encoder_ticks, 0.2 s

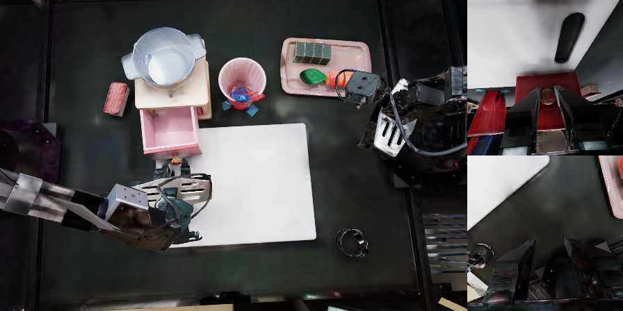R joints -11 -38 61 6 58 17, 14 -300 94, -7 15 -99, 85 -51 -14, 43. L joints -22 23 15 33 74 50, -24 101 56, 56 4 -83, -5 100 1, 17. Camera -118 -9 699, 17 -2 -99, -5 -100 1
1918,1620,2741,2121,2713,2236,43,1794,2305,2214,2426,2891,2617,17

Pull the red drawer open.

2118,1650,2701,2064,2738,2491,42,1782,2306,2206,2423,2890,2616,16
